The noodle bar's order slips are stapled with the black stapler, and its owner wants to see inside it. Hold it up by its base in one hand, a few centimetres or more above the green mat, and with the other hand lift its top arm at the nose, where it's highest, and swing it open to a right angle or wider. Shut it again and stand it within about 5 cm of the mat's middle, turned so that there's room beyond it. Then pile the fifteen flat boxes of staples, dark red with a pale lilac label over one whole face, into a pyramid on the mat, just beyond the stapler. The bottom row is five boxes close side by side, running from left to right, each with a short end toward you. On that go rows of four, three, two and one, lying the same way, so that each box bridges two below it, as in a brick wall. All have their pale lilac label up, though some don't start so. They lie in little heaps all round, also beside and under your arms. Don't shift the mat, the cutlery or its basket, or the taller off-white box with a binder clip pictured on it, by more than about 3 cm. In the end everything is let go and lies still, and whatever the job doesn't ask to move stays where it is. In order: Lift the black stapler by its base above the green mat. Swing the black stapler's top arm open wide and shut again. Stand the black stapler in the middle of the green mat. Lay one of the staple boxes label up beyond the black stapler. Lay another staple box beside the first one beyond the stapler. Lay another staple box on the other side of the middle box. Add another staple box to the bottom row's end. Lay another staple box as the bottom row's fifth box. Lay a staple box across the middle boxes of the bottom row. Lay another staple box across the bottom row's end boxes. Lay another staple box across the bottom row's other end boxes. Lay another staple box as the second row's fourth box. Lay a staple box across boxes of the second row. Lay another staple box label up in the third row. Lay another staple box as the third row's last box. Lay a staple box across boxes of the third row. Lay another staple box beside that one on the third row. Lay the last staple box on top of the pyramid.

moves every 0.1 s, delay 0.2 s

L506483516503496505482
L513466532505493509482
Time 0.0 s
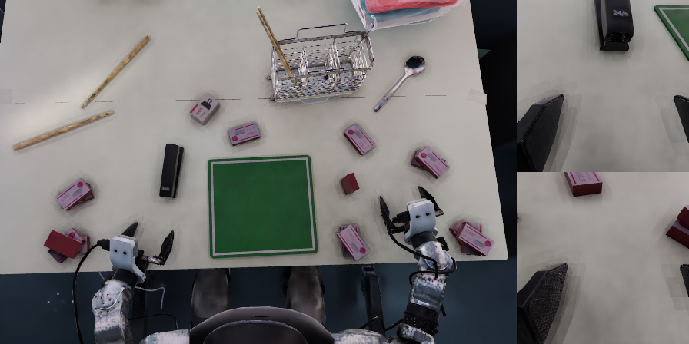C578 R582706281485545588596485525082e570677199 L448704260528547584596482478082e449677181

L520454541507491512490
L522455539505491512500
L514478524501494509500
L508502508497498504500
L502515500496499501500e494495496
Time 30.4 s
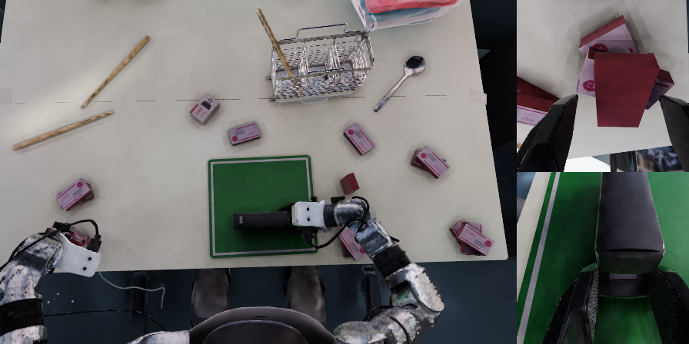C578 R515710263416555497497501600034e574671226 L401702250476597510461500408061e423644204

R501502500499501499516
R502501502 L500499502
R502501502 L500499502
R502501501 L500499502
R502501501 L500499501
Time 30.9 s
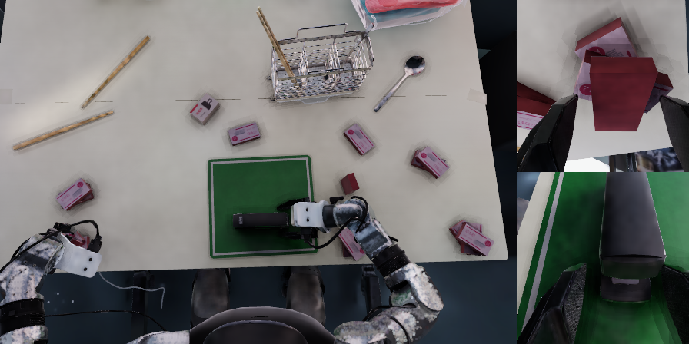C578 R514710263416554495495501600053e573671226 L401703249476596510462499408061e423644204

R502501501
R502501501
R502501501
R502501501
R502501501
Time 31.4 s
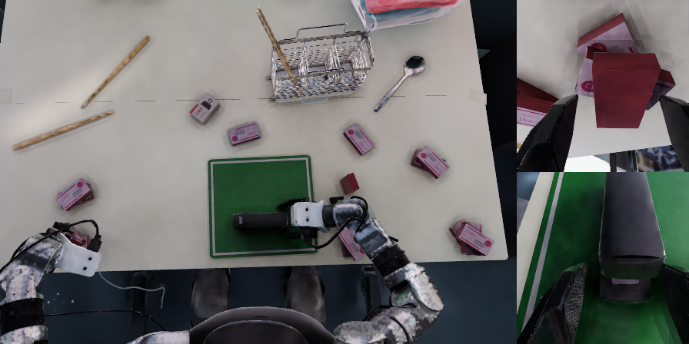C578 R514710263416554495496501600053e574670226 L401703250475596510461500408061e423644204

R502501501
R502501501
R502501501
R503502501
R503502501
R514492501
R524481501
R525470501 L500500500500500499464
R515460502 L500500500500500499464
R501458503502499504460 L500500500500500500477
R492461502502499503460 L499500501500499500489
R478474501502499503469 L499500501500499500489
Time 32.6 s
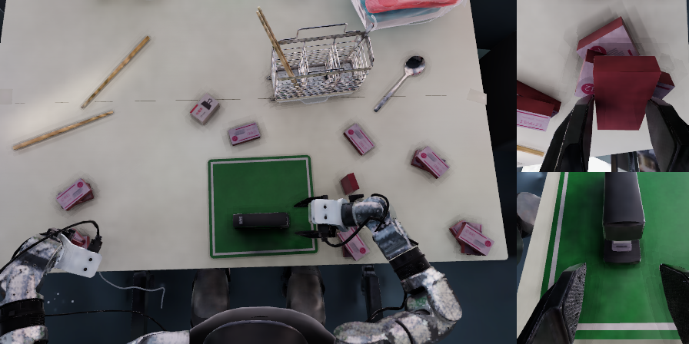C578 R524703263419558496498504600047e578665225 L401703250476596510461500408036e423644204

R471486501502499502489 L500500500500500500489
R476499500 L500490499
R486506499 L500481500
R495509501 L516479507504500492490
R498510502 L531481515507501484490
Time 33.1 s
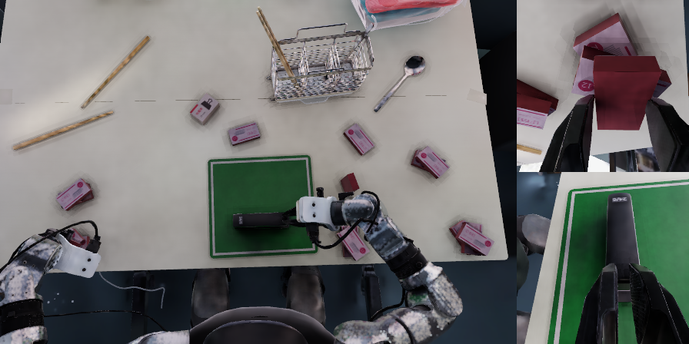C578 R516696263417556496498504600009e578664227 L401703249475596510461499408036e423644203

R501509501 L528489512506501486490
R503507500 L530491511505501484490
R504507499 L535490513507501482490
R504507499 L529492511506501485490
R504506499 L532491512506501484490
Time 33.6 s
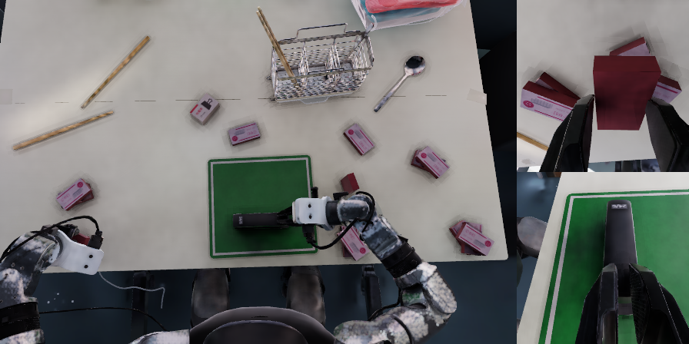C578 R514697263415553496495501600009e576666227 L410696252492598515463511408036e423643203

R504506499499501498500 L535490513506501482490
R504506499499501498500 L530492510505501484490
R504494499499501497500 L531492509505501484490
R504482499498501497500 L535491511506500481490
R504483499498502498500 L530492510505500485490
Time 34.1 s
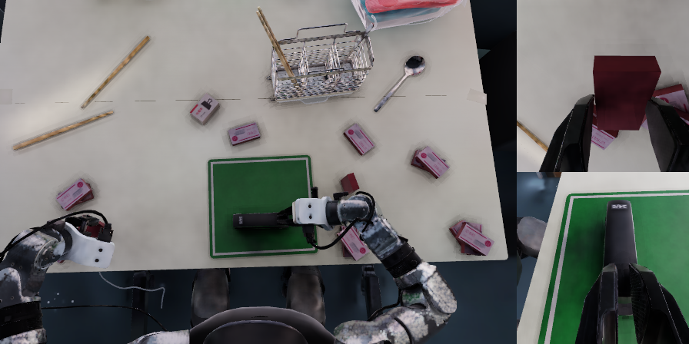C578 R514697263415553496495500600009e577666227 L422693257514596524466527410036e423644203

R498481504496502507540 L531491510505500483490
R494480509493504513540 L536490511506501481490
R496484509494504511540 L530491509505501484490
R496483510493504512540 L531492509505501484490
R496481512492504514528 L535490511506500481490
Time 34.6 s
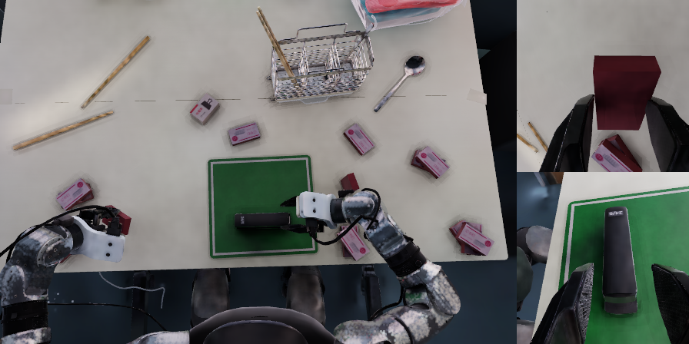C578 R515694264415552496501510599048e577665228 L435689262535588532475542413036e423646203

R496483511494504512512 L530491509505501484490
R497483511493504512500 L531491508505501483490
R496481511492505514500 L535490510506501481490
R496483510494504512500 L530491508505501484490
R497482511493504512500 L531491508504501484490
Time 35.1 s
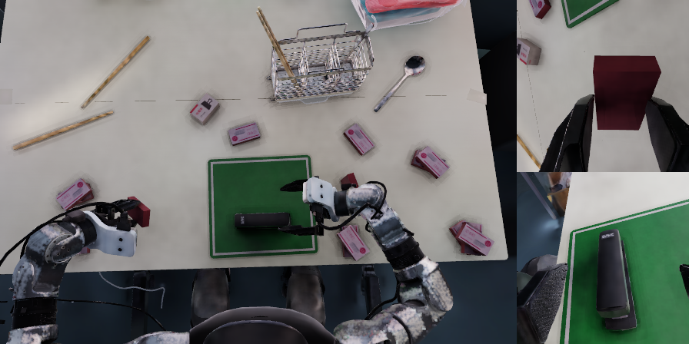C578 R514690268408539496506525597081e575666229 L446686267554575538485553417036e423648204

R496480512492505514500 L535489510505501482490
R497482510494504512500 L529491508504501484490
R497482510494504513500 L530492507504501484490
R497480512492505514500 L535490508505501481490
R497482511494504512500 L530490507505501485490
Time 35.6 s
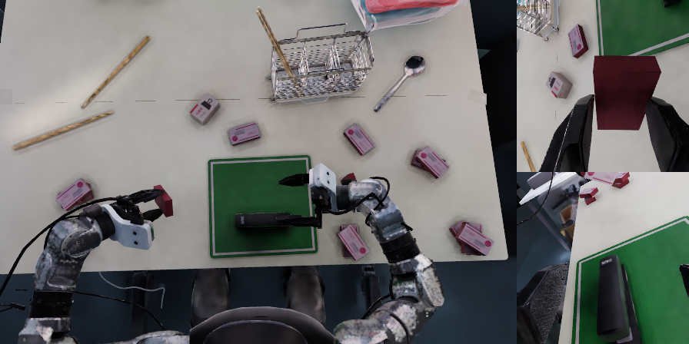C578 R513686271403524498508540591081e573669231 L459683271569558543498562421036e424654206

R498481511494504512500 L531490506504501484490
R497480512493505514500 L534488509505501482490
R497481510495504512500 L529489507505502485490
R498481511494505513500 L530491507505502485490
R498479513492506514500 L534490508506502483490
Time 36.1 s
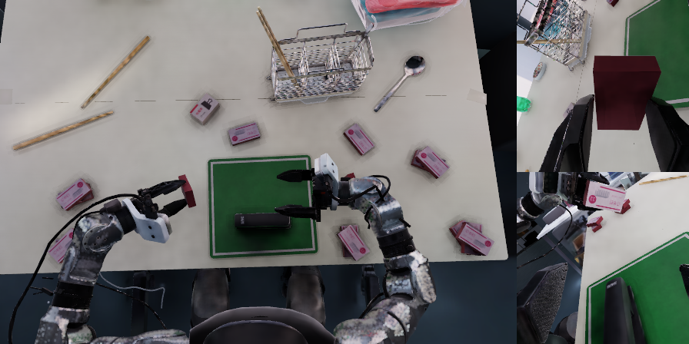C578 R511682275400509503508554584081e571670232 L471679276581535548514567427036e426662209

R498481511494505512500 L529490506505502486490
R498481511495504511500 L526492505504501488490
R498481511496504511500 L526492506505501488490
R498481511495504512500 L530489507506502486490
R499484508498503509500 L519493503504502491490
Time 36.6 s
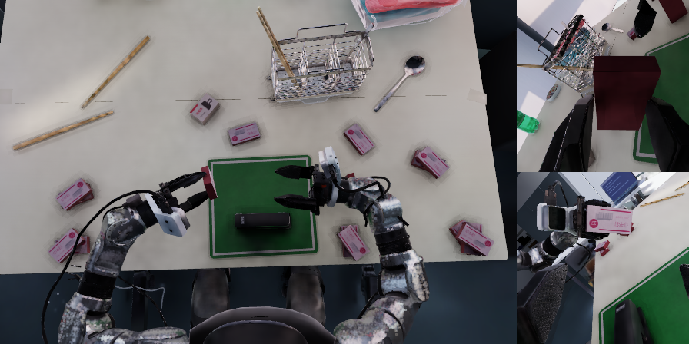C578 R511678279401497510506566575081e569672233 L482676280586515549528567431036e431670213

R495486506500502506500 L516494502503502493490
R492487504503501504500 L516493502504502493490
R490488503503500503500 L518492502504502492490
R491487503504500503500 L515493501504502493490
R492488503504500503500 L514493500503502494490
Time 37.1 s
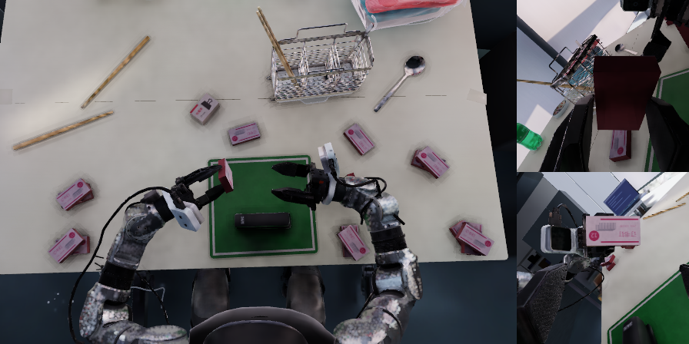C578 R509677281401491515504571570081e567673233 L489674283587501549537566434036e436676216

R492488502503500503500 L513492500503502495490
R492488502504499502500 L513492500503502495490
R492488502504499502500 L513492500504502495490
R494489502503499502500 L511493499503502496490
R496490501503500502500 L509493498503502497490
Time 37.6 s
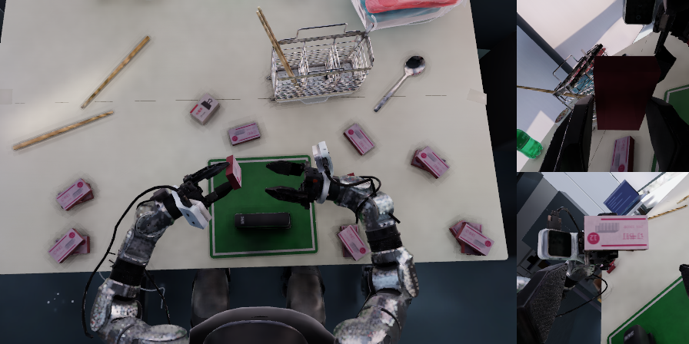C578 R506676282402491515504571570081e565674234 L493673284587494550541565436036e439679218

R498490501503500503500 L507493498502502498490
R498489501504500503500 L506493497502502498490
R499490501503500503500 L506493497502502499490
R499490501503500503500 L506494497502502499490
R499491501503500503500 L505494497502502499490
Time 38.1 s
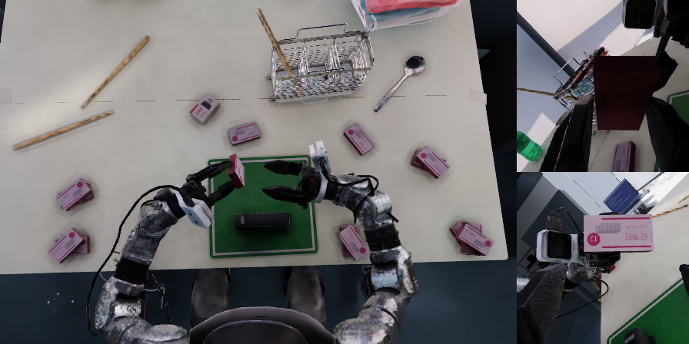C578 R505676282401491514504571570081e565674235 L494673284586492550543564437036e440680219

R499494501 L503496498
R499496501 L502497499
R500498500 L501498499
hold
hold
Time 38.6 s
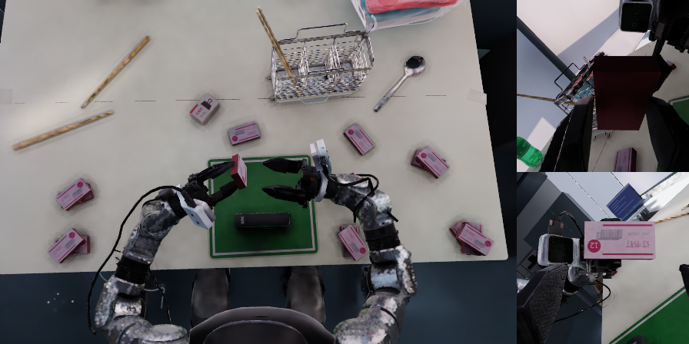C578 R505673282402488514502569572081e565674235 L495672284587490548542565437036e440680219

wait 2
R490499502499498500500
R481498505498497500500
R475499505498497499500
R476503504498498498500
R481503503
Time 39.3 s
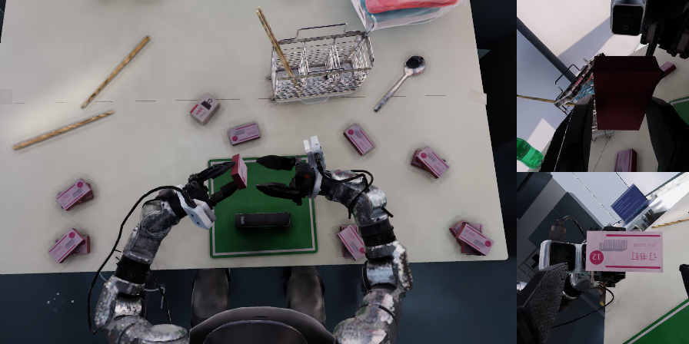C578 R501671283402486512499569572081e562674237 L496671284587490548542565437036e440680219

R484504502
R491504501
R495504500
R498503500
R498503500
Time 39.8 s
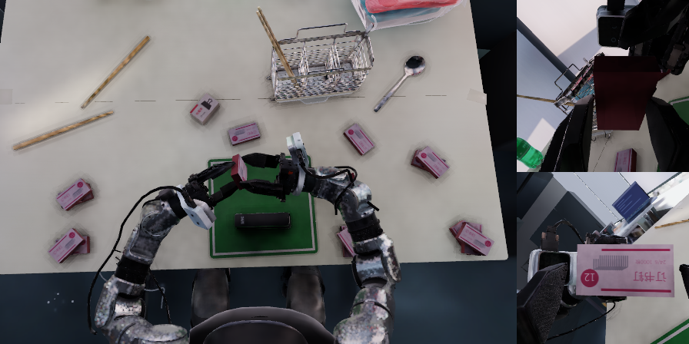C578 R494671284402487511498570571081e558675240 L496671284587490548542565437036e440680219

R499503500500499499474
R499503500500499499474
R499502500500500499485
R499502499500500499489
R499501499500500499489
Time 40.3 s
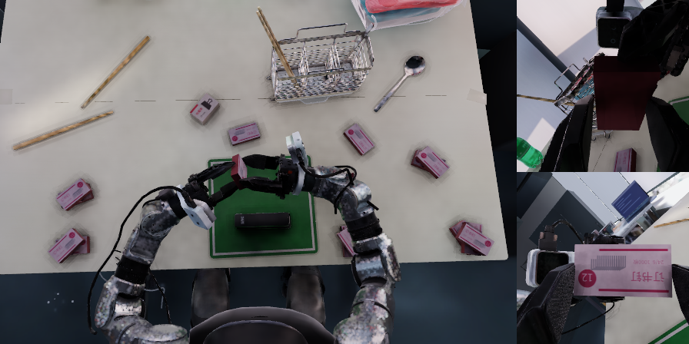C578 R494671284401487511499570571068e558675240 L495671284587490548542565437036e440680219

R499501499500500500489
hold
hold
L501500500500500500518
L501500501500500500518
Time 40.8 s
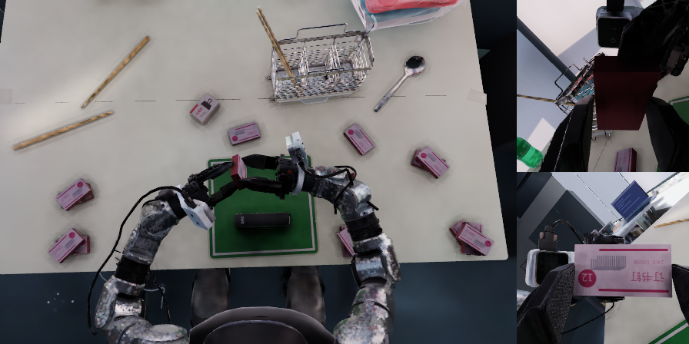C578 R494671284401487511499570572068e558675240 L495671284587490548542565437036e440680219

L501500500500500500513
R502498501
R502498501
R502498501
R501499502
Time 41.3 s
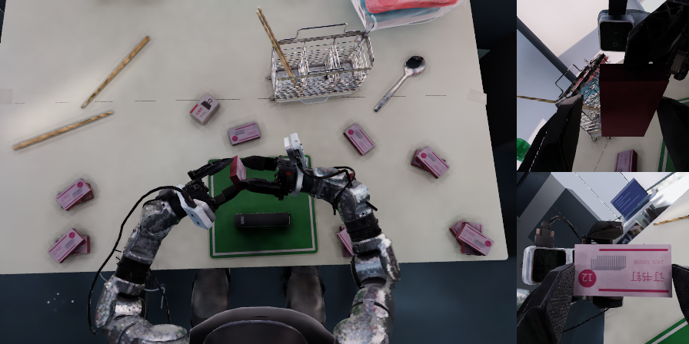C578 R493672283401488510499570571068e558675240 L496671284587490548543565437052e440680219

R501499501
hold
L486503493
L473504487
L463502483
